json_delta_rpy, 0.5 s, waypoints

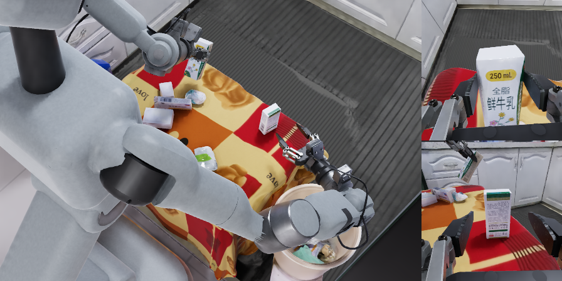R 507 -244 625, 36 93 -12, 93 -36 -1, 72. L 549 127 675, 68 15 -72, 20 -98 -1, 52. Camera -207 -530 1810, 39 32 -86, 63 -78 0

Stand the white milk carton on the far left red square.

{"right": {"position": {"x": 0.1, "y": -0.1, "z": 0.1}, "rotation": {"roll": 0.0, "pitch": 0.0, "yaw": 0.1}}, "left": {"position": {"x": -26.1, "y": 95.6, "z": -9.3}, "rotation": {"roll": 6.5, "pitch": -31.3, "yaw": 4.2}, "grip": 0.48}}
